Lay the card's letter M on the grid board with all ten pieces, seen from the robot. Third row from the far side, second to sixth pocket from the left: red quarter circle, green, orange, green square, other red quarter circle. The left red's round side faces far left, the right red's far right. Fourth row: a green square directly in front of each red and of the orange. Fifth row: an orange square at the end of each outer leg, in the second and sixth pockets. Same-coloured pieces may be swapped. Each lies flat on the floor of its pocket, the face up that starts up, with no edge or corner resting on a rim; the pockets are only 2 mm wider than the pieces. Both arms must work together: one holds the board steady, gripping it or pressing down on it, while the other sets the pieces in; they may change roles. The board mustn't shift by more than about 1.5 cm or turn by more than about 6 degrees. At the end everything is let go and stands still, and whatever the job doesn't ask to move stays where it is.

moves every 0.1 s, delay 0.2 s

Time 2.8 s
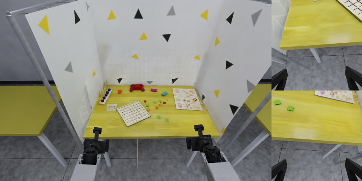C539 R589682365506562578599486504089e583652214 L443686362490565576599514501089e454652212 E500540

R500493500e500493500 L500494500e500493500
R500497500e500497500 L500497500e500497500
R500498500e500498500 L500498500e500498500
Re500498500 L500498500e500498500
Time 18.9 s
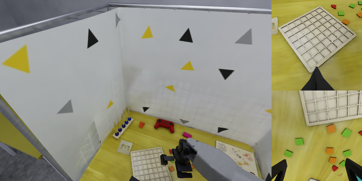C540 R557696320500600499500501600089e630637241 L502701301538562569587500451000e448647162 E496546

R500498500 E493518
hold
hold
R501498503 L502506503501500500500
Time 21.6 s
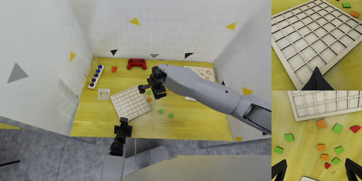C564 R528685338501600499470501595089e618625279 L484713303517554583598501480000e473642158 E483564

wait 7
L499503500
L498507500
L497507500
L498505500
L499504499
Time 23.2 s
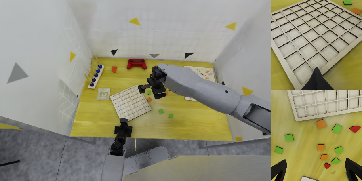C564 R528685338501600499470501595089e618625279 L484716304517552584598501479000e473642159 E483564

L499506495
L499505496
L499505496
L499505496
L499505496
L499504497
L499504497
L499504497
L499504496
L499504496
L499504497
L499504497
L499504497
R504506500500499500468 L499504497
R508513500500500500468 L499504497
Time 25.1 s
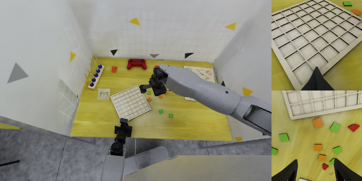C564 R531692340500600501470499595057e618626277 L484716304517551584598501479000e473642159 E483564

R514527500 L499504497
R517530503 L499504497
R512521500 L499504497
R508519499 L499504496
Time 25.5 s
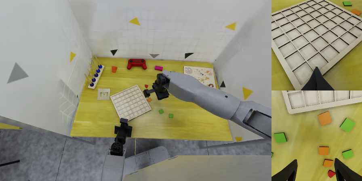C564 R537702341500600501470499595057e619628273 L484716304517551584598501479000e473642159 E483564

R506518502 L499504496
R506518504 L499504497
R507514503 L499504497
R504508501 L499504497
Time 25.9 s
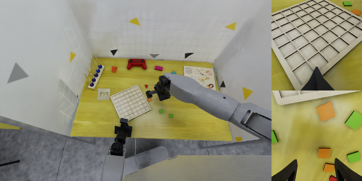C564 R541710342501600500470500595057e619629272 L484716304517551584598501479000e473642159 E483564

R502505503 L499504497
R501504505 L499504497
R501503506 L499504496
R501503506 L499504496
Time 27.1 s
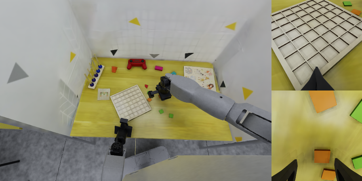C564 R543716345501600499470501595057e616630272 L484716304517551584598501479000e473642159 E483564

R499498501 L499504497
R499498501 L499504497
L499504497
L499504497
L499504497
L499504496
L499504497
L499504497
L499504497
L499504496
R500499501500501500485 L499504497
R499500501500502500485 L499504497
R499501502500501500492 L499504497
R500503502 L499504496
R502504503 L499504497
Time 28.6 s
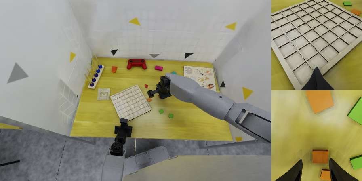C564 R543717345501600499471501596041e615630272 L484716304517551584598501479000e473642159 E483564

R502505503 L499504497
R502504502 L499504497
R501503502 L499504497
R501502501 L499504497
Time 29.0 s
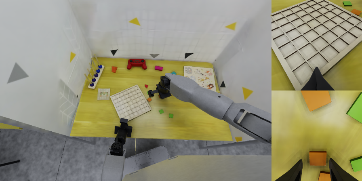C564 R544719347501600499471501596041e614631272 L484716304517551584598501479000e473642159 E483564

L499504497
R500500500500500500481 L499504496
R500499500500500500481 L499504496
R500499501501500500490 L499504497
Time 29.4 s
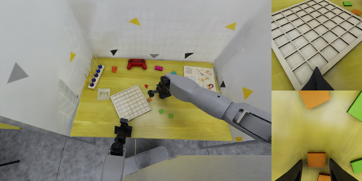C564 R544720347501600499471501596032e614631272 L484716304517551584598501479000e473642159 E483564

L499504497
L499504497
L499504497
R498491499 L499504497
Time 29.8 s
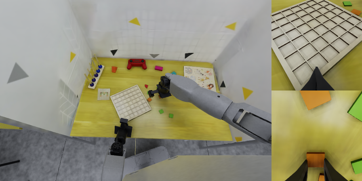C564 R544720347501600499471501596024e614631272 L484716304517551584598501479000e473642159 E483564

R496483498 L499504496
R487476491499498495500 L499504496
R480474485499495491500 L499504497
R470478484499494491500 L499504497
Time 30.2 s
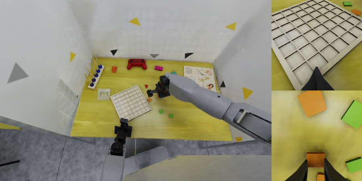C564 R542715346503600500471501596024e613630274 L484716304517551584598501479000e473642159 E483564

R466483484499494492500 L499504497
R470489488499495494500 L499504497
R471493487499496494500 L499504497
R470496486499496492500 L499504497
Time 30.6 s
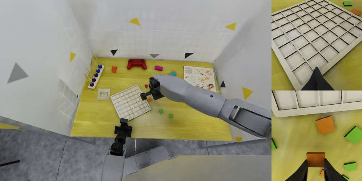C564 R531710339515599500463506593024e608630278 L484716304517551584598501479000e473642159 E483564

R473497488499496493500 L499504496
R472499490499496495500 L499504497
R478501493499497494500 L499504497
R482503495499498494500 L499504497
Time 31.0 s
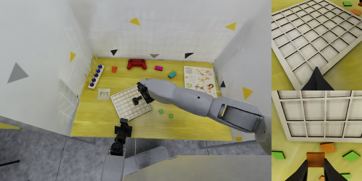C564 R520710334523597500458510590024e599631282 L484716304517551584598501479000e473642159 E483564

R485502496498498496500 L499504496
R489500497499498497500 L499504497
R493500499 L499504497
R494501500 L499504497
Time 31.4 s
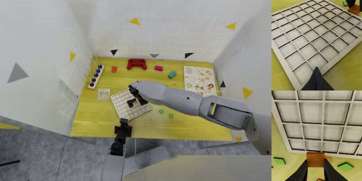C564 R514712333529596500456513589024e591632284 L484716304517551584598501479000e473642159 E483564

R495502501 L499504496
R494502500499500499500e492495507 L499504497
R494501500e492495507 L499504497
R494500502 L499504497
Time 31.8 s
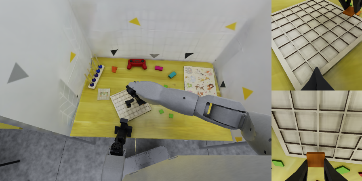C564 R512713333531595500456514589024e588632285 L484716304517551584598501479000e473642159 E483564

R496499503 L499504496
R499498500 L499504497
R501498499 L499504497
R502498500 L499504497
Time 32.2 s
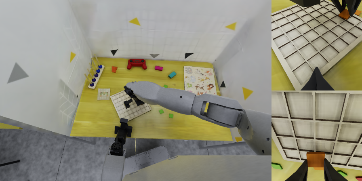C564 R510714333531595500456514589024e585631286 L484716304517551584598501479000e473642159 E483564

R502498500 L499504496
R502498499 L499504496
R502498500 L499504497
R501498500 L499504497
L499504497
L499504497
L499504497
L499504497
L499504497
L499504497
L499504496
R498501501500501499500 L499504496
R496503502499502499500 L499504497
R493503502500503500500 L499504497
R490502501 L499504497
R491502500 L499504497
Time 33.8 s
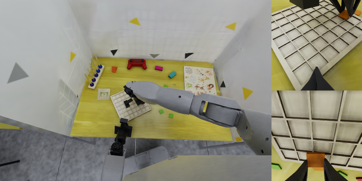C564 R510715334532595499458515590024e584631286 L484716304517551584598501479000e473642159 E483564

R493501501 L499504497
R496500501 L499504497
R498499501 L499504497
L499504497
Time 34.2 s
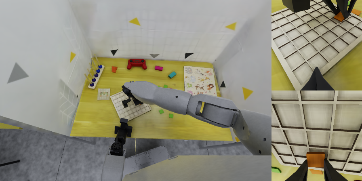C564 R508716334532595499459515590024e581632286 L484716304517551584598501479000e473642159 E483564

L499504496
L499504496
L499504497
L499504497
R499498499 L499504497
L499504497
L499504497
L499504497
L499504497
L499504496
R498499500 L499504496
R495499500 L499504497
R494499500 L499503497
R494499501 L499504497
R497499501 L499504497
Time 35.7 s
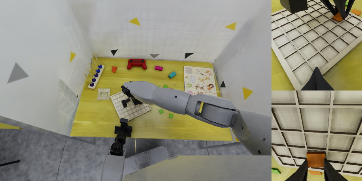C564 R506716334532595498459515590024e580632286 L484716304517551584598501479000e473642159 E483564

L499504497
L499504497
L499503497
L499503497
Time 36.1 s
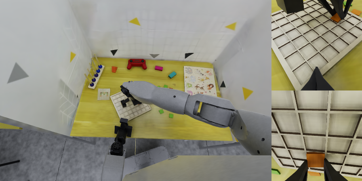C564 R506716334532595498459515590024e579632286 L484716304518551584598501479000e473642159 E483564

L499503497
R500498500 L499503497
R499498500 L499503497
R500498500 L499503497
L499503497
L499503497
L500503497
L500503497
L499503497
R500499500500500500507 L499503497
R500499500500500500507 L499503497
R500498500499500500505 L499503497
R501498499 L499503497
L499503497
L499503497
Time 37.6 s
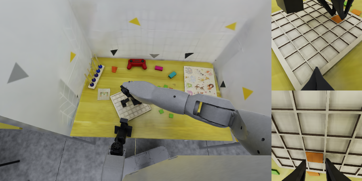C564 R506716335532595499459515590030e579632286 L484716304518551584598501479000e473642159 E483564

R502491501 L500503497
R505483503 L500503497
R508481507503507503527 L499503497
R515484512506514506527 L499503497
R521491512505517508516 L499503497
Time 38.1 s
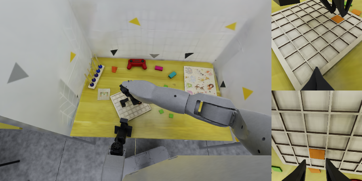C564 R505711335529596498461514591042e582631286 L484716304517551584598501479000e473642159 E483564

R524498507503517508500 L499503497
R523503503502517507500 L499503497
R521504504502517507500 L500503497
R518504506502517508500e506514469 L500503497
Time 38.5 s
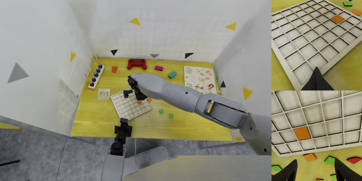C564 R511708342517599500484503599057e589632283 L484716304518551584598501479000e473642159 E483564

R517505508502518508500e499516465 L499503497
R514511504501518508500 L499503497
R506515496499514507500 L499503497
R501512494498509505500 L499503497
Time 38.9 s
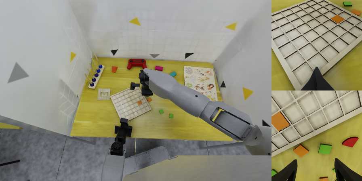C564 R519708349505600503510497599057e592637273 L484716304518551584598501479000e473642159 E483564

R501508499499505503500e480510479 L499503497
R503505503499503501500e478508482 L499503497
R498506502 L500503497
R495506497 L499503497
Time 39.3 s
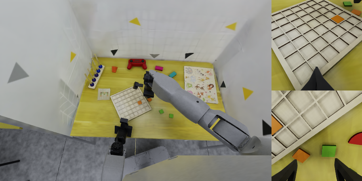C564 R522712350502600502520498598057e588641266 L484716304518551584598501479000e473642159 E483564

R499502501e485503490 L499503497
R502501503e482504489 L499503497
R499503503 L499503497
R495505497 L499503497
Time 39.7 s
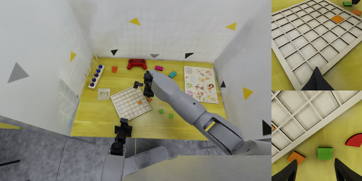C564 R522713353502600502520498598057e583642263 L484716304518551584598501479000e473642159 E483564

R499503498 L500503497
Re493501494 L500503497
Re494501494 L499503497
R499500498 L499503497
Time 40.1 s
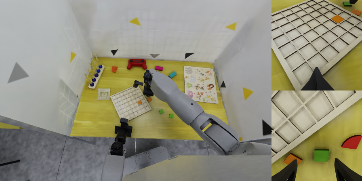C564 R521714352501600501519499598057e579643262 L484716304518551584598501479000e473642159 E483564

R499500496 L499503497
R502499499 L499503497
R502499501 L499503497
R501499501 L499503497
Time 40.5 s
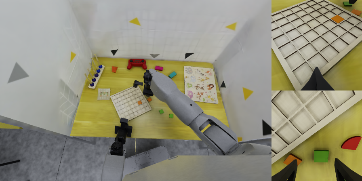C564 R520714351501600500519500598057e578643262 L484716304518551584598501479000e473642159 E483564

R500498501 L500503497
R500498500 L500503497
L499503497
L499503497
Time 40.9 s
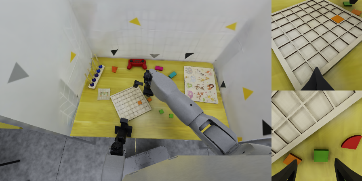C564 R521714352501600500519499598057e578643261 L484716304518551584598501479000e473642159 E483564

L499503497
L499503497
R502502501500501501484 L499503497
R504506502500501501484 L499503497
R505507501500501500492 L500503497
R504506499e486502491 L500503497
R502504500e483502489 L499503497
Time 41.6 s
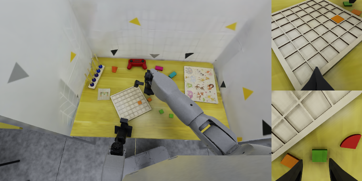C564 R522716352501600500520500598040e577643261 L484716304518551584598501479000e473642159 E483564

R498505497 L499503497
R496506496 L499503497
R501504499 L499503497
R501502501e488500495 L499503497
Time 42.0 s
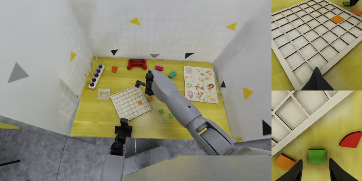C564 R523718352500600500520500598041e573644258 L484716304518551584598501479000e473642159 E483564

Re489500495 L500503497
R497500498 L500503497
R495500496 L499503497
R498499498 L499503497
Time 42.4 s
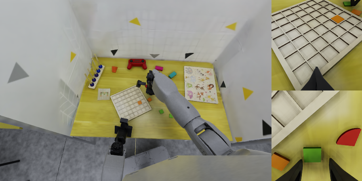C564 R525719354501600501521499598041e571644257 L484716304518551584598501479000e473642159 E483564

R499498500 L499503497
L499503497
L500503497
L499503497
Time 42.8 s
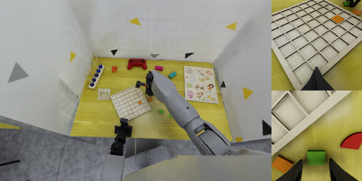C564 R524719353500600501520499598041e571644257 L484716304518551584598501479000e473642159 E483564

L499503497
L499503497
L499503497
L500503497
L500503497
R500501500 L499503497
R500502501 L499503497
R500502501500500500482 L499503497
R500501500500500500482e494499498 L499503497
R501500502501500500490e494499498 L500503497
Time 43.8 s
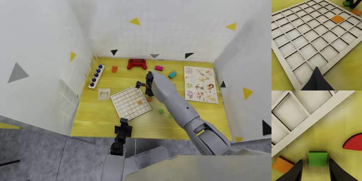C564 R524720352500600499521501598033e570644257 L484716304518551584598501479000e473642159 E483564

R500500504 L500503497
L499503497
L499503497
R500491500 L499503497
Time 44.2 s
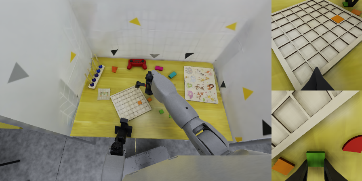C564 R523720353500600500520500598024e570644257 L484716304518551584598501479000e473642159 E483564

R499483498 L499503497
R497478495500492496500 L500503497
R494477493500485493500 L500503497
R493480491500481491500e506498503 L499503497
R494482492500482491500e504498504 L499503497
R488485490499482492500 L499503497
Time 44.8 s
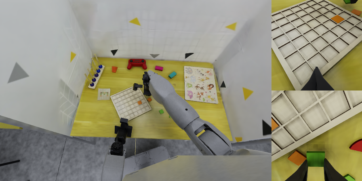C564 R521714347509600498503501600024e572645257 L484716304518551584598501479000e473642159 E483564

R484489486497482492500 L499503497
R487493489497483492500 L499503497
R487496490497483492500 L500503497
R487500494497484492500 L500503497
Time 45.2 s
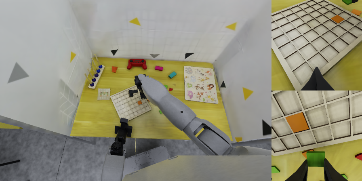C564 R515711341520598499477506597024e572644259 L484716304518551584598501479000e473642159 E483564

R488502497497486493500 L499503497
R490502499497489495500 L499503497
R490500502498494497500 L500503497
R490499503e494494511 L500503497
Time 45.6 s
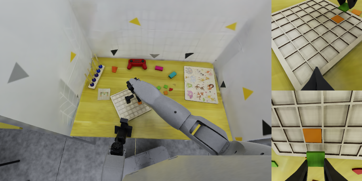C564 R512713339530596499459513590024e570643262 L484716304518551584598501479000e473642159 E483564

R491499504e495495510 L499503497
R493498505500499499500 L499503497
R495499505 L499503497
R493499504 L499503497
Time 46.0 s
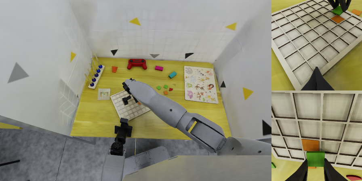C564 R508714339531595498457516589024e567642265 L484716304518551584598501479000e473642159 E483564

R493498502 L499503497
R494497501 L500503497
R498497501 L500503497
R499497501 L499503497
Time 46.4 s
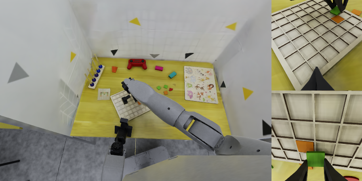C564 R507715340532595499457516589024e565641266 L484716304518551584598501479000e473642159 E483564

R499497501 L499503497
R499497501 L499503497
R499497501 L499503497
R499497500 L499503497
R499497500 L500503497
L500503497
L499503497
L499503497
L499503497
L500503497
R498500501 L500503497
R495501502 L499503497
R495501502 L499503497
R494501502 L499503497
R494502502 L499503497
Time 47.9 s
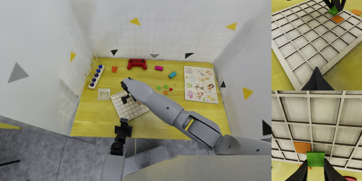C564 R506715341532595499457516589024e564641267 L484716304518551584598501479000e473642159 E483564

R495502502 L500503497
R497500501 L500503497
L499503497
L499503497
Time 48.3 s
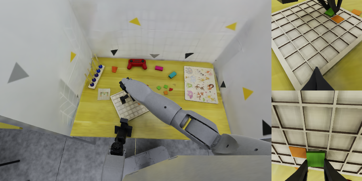C564 R504716341532595499457516589024e562640267 L484716304518551584598501479000e473642159 E483564

L500503497
L499503497
L499503497
L499503497
L500503497
L500503497
L499503497
L499503497
L499503497
L499503497
L500503497
R499500501 L500503497
R498500501 L499503497
R496499501 L499503497
R496497501 L500503497
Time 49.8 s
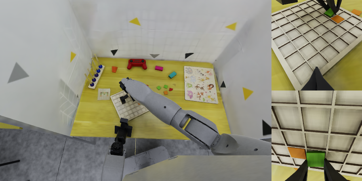C564 R504717341532595499457516589024e561640268 L484716304518551584598501479000e473642159 E483564

R496497501 L500503497
R497498500500500501507 L499503497
R498498500500500501507 L499503497
R498498500 L499503497
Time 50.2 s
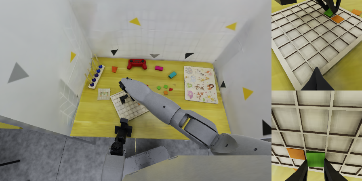C564 R503716342532595499457516589026e561640268 L484716304518551584598501479000e473642159 E483564

R498498499 L500503497
R499498499 L500503497
L499503497
R504492498 L499503497
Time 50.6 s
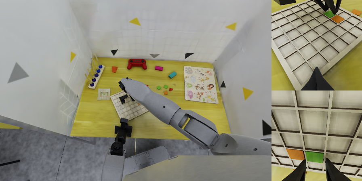C564 R503716341532595499457515589030e561640268 L484716304518551584598501479000e473642159 E483564

R508485496 L499503497
R519483491501500504527 L499503497
R532487487501501507527 L500503497
R532496485500501505516 L500503496
